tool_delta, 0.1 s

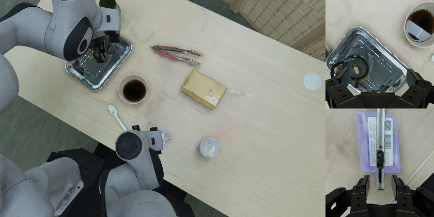R -87 947 -22, 0 100 0, 17 0 -99, 35. L -203 805 314, 1 100 -1, 6 -2 -100, 85. Camera 1001, 0 99 12, 100 0 0

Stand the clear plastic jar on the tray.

R506503484500500500501 L522527504502498498501
